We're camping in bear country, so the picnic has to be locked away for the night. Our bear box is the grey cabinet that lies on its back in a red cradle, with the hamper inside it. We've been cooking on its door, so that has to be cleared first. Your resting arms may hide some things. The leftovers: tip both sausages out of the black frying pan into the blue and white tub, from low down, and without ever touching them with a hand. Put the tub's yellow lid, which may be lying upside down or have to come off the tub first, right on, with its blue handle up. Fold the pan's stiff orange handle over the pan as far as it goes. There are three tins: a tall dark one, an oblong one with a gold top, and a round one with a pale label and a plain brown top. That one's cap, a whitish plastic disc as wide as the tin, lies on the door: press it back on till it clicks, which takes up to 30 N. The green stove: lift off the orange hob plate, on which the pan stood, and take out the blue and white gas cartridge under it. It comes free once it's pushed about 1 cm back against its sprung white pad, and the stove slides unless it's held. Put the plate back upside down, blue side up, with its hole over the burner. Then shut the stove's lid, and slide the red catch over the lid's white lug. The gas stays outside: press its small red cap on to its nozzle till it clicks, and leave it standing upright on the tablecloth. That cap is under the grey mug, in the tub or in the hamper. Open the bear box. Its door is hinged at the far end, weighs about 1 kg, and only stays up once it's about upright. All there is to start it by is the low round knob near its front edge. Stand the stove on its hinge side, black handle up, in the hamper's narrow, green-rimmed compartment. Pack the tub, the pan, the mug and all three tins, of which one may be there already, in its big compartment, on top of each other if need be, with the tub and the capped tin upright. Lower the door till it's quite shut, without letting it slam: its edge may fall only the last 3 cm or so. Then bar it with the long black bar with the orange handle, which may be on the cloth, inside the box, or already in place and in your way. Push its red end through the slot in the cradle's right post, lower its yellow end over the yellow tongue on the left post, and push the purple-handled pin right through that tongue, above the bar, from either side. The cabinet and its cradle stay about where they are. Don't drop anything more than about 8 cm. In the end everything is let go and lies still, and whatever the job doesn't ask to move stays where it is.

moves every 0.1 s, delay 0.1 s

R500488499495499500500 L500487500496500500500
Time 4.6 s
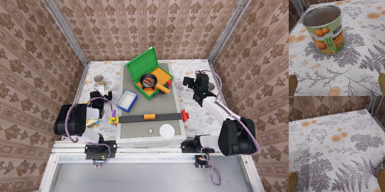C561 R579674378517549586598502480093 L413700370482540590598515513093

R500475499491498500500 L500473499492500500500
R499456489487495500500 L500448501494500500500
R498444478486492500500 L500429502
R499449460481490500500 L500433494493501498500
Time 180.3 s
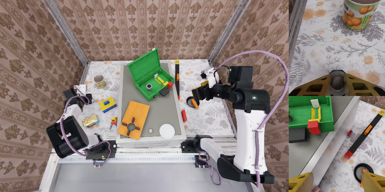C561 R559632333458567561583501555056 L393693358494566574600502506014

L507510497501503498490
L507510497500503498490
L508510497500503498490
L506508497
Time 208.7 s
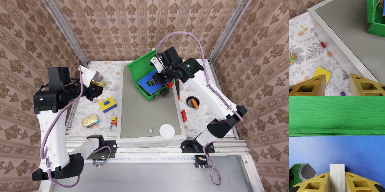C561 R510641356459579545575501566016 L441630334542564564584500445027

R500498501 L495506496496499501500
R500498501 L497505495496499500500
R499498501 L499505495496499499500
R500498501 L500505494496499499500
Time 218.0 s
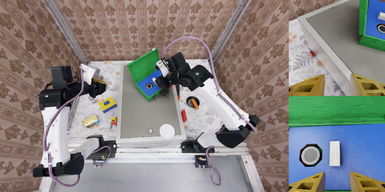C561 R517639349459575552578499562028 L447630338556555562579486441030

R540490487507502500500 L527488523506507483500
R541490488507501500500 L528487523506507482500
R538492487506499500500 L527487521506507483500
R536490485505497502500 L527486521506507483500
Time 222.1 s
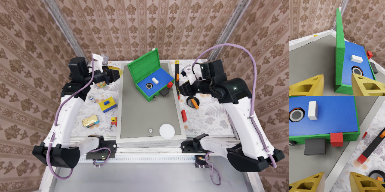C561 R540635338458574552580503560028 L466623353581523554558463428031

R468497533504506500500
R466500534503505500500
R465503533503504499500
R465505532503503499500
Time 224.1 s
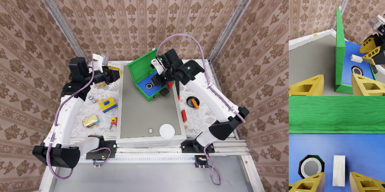C561 R510642354458579545575502566028 L466623353581524553558463428031

R496500511503504500500
R497500511503504500500
R497500509503504501500
R498499507502503501500
R499499504
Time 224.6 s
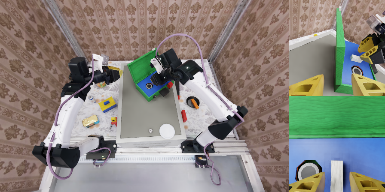C561 R509642356459578548577501564028 L466623353581524553558463428031

R500502501
R500502500
R500502499
R500503499
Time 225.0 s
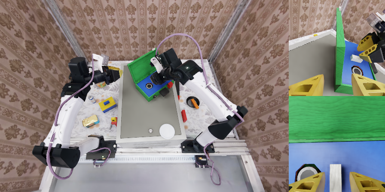C561 R509641357459577549578501563028 L466623353581524553558463428031

R500503499
R500503499
R500503499
R500503499
R500503499
R500503499
R500506499
R499509498500500500500
R499512498
R498509498
R499503499503500502500
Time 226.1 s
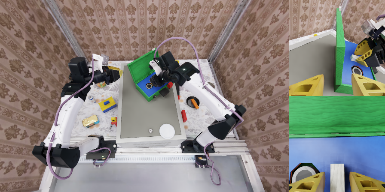C561 R508647357461579547577501563028 L466623353581524553558463428031

R500499499503500502500
R501495497503501502500
R501495496503501501500
R501495494
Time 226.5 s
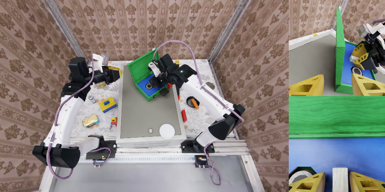C561 R507650357460579548577500563028 L466623353581524553558463428031

R500495492
R500495492
R501495491
R502495492
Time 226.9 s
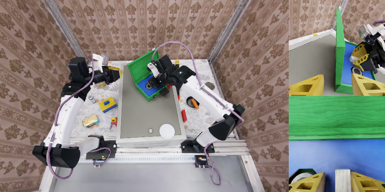C561 R506650357461578549578499563028 L466623353581524553558463428031

R502495492
R503495493
R504495494499498502500
R505495495
R507495496
R506495495
R505495494
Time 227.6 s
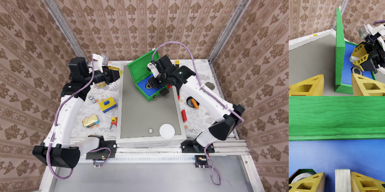C561 R506650357461578550578499562028 L466623353581524553558463428031

R505495495
R505495495
R505495495
R505495495
R505495495
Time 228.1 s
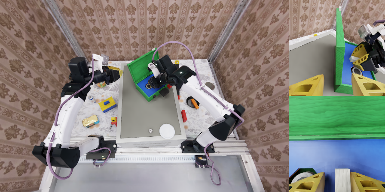C561 R506650357460578549578501563028 L466623353581524553558463428031

R504495496
R503497497
R502499498
hold
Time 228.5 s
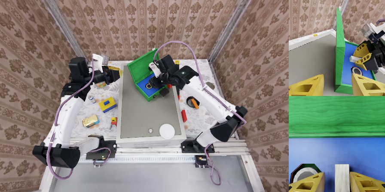C561 R507648356459577549577501564028 L466623353581524553558462428031

hold
hold
hold
hold
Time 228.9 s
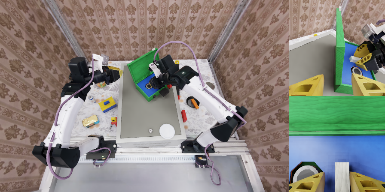C561 R508649356459578548577501564028 L466623353581524553558462428031

R501497502499501498500 L507502503501499500500
R503494503498501497500 L513504507
R506479500499501498500 L520506512
R507469499501500500500 L522505519502498500500
R516473492501500500500 L518502520503497499500
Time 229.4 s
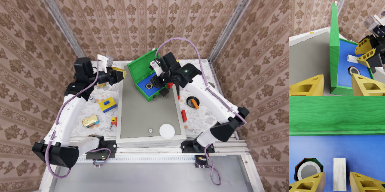C561 R509643355459577549577501564028 L472626353583526550556461427031

R524480487501500500500 L514499518504497499500
R524487486 L507494514505496499500
R529487483502500501493 L506493512505497499500
R533493481502500502493 L505493511505497499500
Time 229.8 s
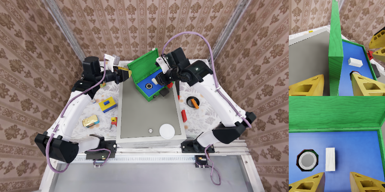C561 R516636352459576551578500563026 L477628357582527550557461428031

R533499482 L505493511505498498500
R533499482501500501494 L503491509505498498500
R532498483502499502494 L500490507505498498500
R530501483 L500490506505498499500
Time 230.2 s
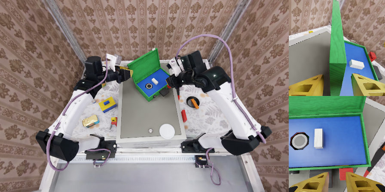C561 R529634347460574554580500560017 L478629358582527550557461428031

R531499483502498502494 L500490506505498499500
R530498482502497502494 L499490506505498499500
R528500483501496502500 L499491505504498499500
R526499483501496502500 L500493503503499499500
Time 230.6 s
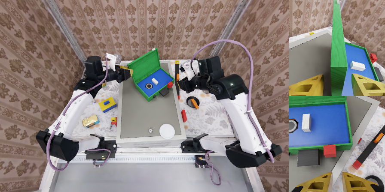C561 R542633342460571557582499558010 L478628359582526551557462427031

R523501484501496502500 L500494502
R519502485500497502500 L500496501
R514502487500496502500 L500497500
R507502491500496502500 L500497500
